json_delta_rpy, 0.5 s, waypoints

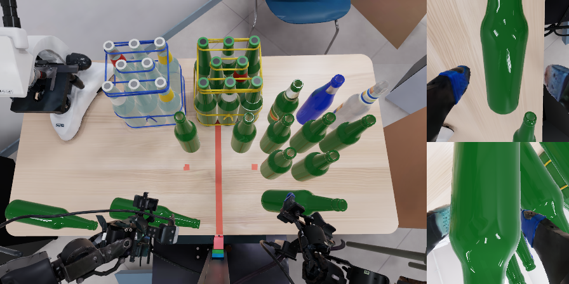R 174 -209 151, 71 -4 -70, 46 78 42, 65. L 134 189 101, 15 -4 -99, -97 20 -15, 74. Camera 155 -4 873, 25 2 -97, -1 -100 -2

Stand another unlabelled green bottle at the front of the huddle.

{"right": {"position": {"x": 7.2, "y": -37.2, "z": 5.2}, "rotation": {"roll": -18.5, "pitch": 0.7, "yaw": 11.8}, "grip": 0.26}, "left": {"position": {"x": 0.3, "y": 0.5, "z": -0.1}, "rotation": {"roll": 0.1, "pitch": 0.1, "yaw": 0.2}, "grip": 0.81}}
